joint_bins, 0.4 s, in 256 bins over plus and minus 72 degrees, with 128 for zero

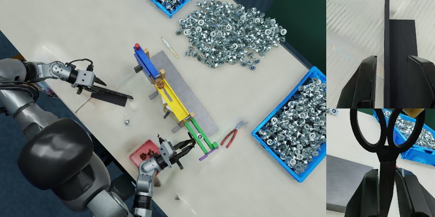R joints -6 -31 34 -16 8 4 -51, 290 -179 84, 97 -22 -2, -20 -92 34, 11. L joints -45 106 -89 -13 -60 -31 -27, 199 188 67, 40 -68 -61, -87 -50 -1, 23. Camera 201 -133 1013, 11 12 -99, 72 -69 0

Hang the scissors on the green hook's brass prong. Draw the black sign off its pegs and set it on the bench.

128 128 127 127 129 129 128 82 128 128 128 128 128 128 128 74
